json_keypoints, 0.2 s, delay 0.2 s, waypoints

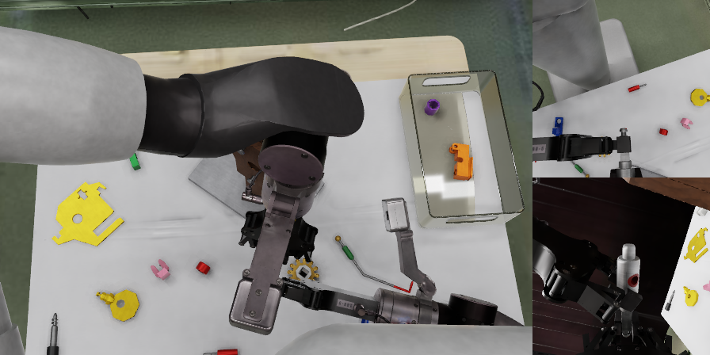R 221 54 219, 26 97 3, 27 -5 -96, 11. L 260 48 234, -24 9 -97, 27 96 2, 22. Camera 112 64 964, 32 -1 -95, -3 -100 0
{"right": {"points": [190.0, -61.5, 216.1, 217.1, 55.0, 234.1, 225.3, 53.6, 204.5]}, "left": {"points": [288.9, 37.4, 350.1, 265.7, 68.4, 234.6, 254.6, 28.1, 233.6]}}

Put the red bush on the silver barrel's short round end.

{"right": {"points": [189.7, -60.7, 214.1, 218.3, 55.3, 228.7, 223.6, 54.7, 209.4]}, "left": {"points": [288.8, 36.9, 349.3, 268.0, 74.4, 233.9, 253.3, 21.7, 232.4]}}
